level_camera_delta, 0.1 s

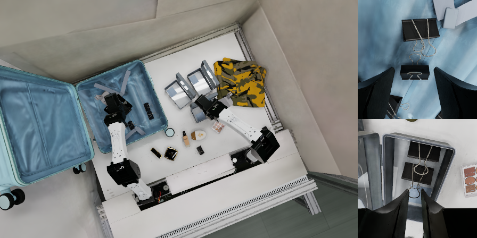R 171 1003 128, 21 94 28, 58 11 -81, 20. L -331 1009 139, -32 87 39, 69 -7 72, 65. Camera 1061, 0 100 8, 100 0 0

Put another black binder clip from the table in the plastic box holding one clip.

R508508499500499497485 L498496503502500501501
